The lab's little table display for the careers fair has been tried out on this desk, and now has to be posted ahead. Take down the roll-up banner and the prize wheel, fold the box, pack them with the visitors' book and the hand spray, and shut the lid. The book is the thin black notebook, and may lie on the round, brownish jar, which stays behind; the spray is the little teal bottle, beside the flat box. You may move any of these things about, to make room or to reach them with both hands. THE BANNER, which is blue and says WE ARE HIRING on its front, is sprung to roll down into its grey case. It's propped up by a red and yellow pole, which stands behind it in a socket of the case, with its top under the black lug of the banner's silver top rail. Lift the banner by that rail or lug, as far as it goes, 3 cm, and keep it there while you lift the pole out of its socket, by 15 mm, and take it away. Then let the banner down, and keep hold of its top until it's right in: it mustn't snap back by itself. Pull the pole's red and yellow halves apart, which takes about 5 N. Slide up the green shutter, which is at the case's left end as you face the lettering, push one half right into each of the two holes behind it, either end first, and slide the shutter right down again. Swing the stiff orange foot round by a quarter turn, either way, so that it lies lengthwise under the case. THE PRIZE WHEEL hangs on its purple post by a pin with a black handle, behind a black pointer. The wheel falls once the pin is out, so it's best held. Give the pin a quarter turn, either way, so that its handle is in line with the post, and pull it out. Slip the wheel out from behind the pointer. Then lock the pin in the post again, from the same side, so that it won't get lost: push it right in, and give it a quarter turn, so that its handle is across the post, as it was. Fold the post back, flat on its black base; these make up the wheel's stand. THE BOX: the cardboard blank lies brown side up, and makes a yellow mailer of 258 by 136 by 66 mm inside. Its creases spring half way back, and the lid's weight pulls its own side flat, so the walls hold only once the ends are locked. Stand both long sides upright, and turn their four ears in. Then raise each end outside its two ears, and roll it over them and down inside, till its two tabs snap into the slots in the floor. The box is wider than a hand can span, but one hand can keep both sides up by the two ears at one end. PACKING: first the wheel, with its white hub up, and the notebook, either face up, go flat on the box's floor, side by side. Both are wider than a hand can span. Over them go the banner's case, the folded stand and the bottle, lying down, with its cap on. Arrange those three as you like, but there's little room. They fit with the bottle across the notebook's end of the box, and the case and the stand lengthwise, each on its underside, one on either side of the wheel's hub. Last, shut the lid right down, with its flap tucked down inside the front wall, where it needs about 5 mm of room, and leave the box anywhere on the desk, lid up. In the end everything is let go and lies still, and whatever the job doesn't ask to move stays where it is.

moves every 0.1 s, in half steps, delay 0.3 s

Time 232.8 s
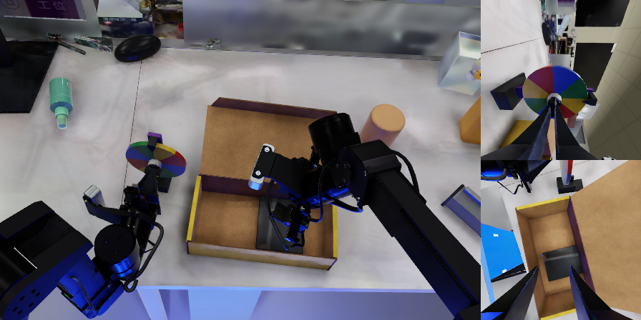C559 R529685339453586520537498593047 L468692359513504599493400505007

L500512494454500506494
L500516492452502506494
L499520490450502509494
L499524488450502509494
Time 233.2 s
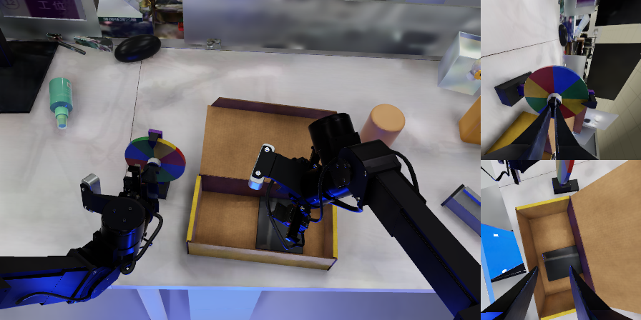C559 R529685339453586520537498593047 L468691358512530595497405530007

L497528486448502509494
L497532482448502511494
L497536478448504511494
L497540476446504509494
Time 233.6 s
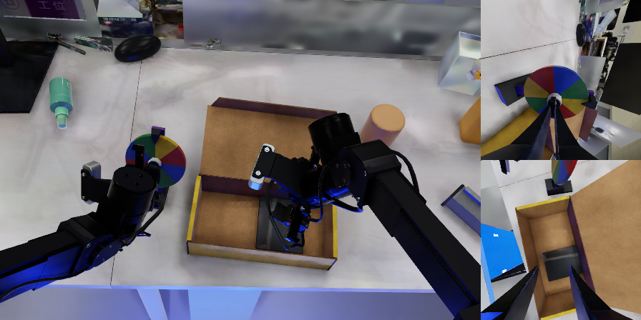C559 R529685339453586520537498593047 L468691358510551586499414551007

L497542474446502509494
L495540472446502509494
L495532474450502509494
L497530474452502506494
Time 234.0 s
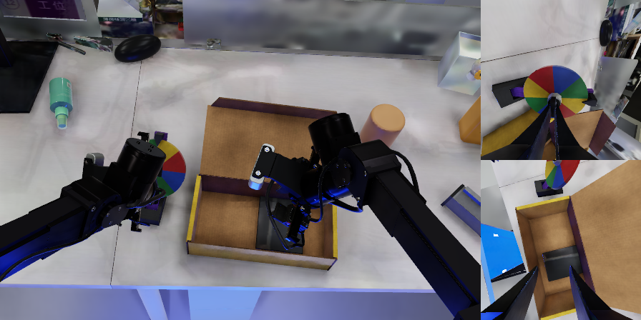C559 R529685339453586520537498593047 L468694356507575565504434575007

L497530474452502506494
L497530474454500506494
L497526474460500506494
L495520478468500506494
